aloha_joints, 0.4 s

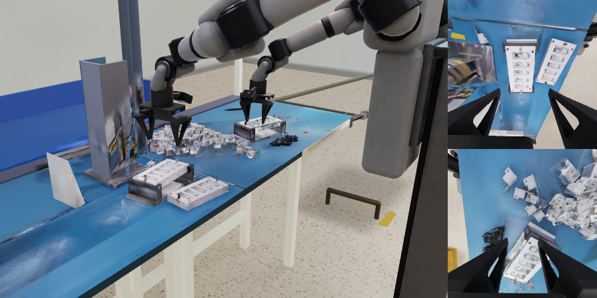R joints -56 39 -70 -74 -6 10 -61, 491 -188 88, -2 11 -99, 97 24 1, 53. L joints -51 48 -57 -92 -13 37 -71, 491 249 146, 0 0 -100, -99 -12 0, 89. Camera -277 1014 537, 56 -75 -36, -80 -60 1
[-0.890, 0.837, -0.996, -1.613, -0.220, 0.648, -1.238, 0.99, -0.977, 0.677, -1.222, -1.300, -0.111, 0.179, -1.060, 0.59]

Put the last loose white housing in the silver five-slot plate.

[-0.890, 0.837, -0.996, -1.613, -0.220, 0.648, -1.238, 0.99, -1.023, 0.596, -1.384, -1.411, -0.419, -0.094, -1.046, 0.59]
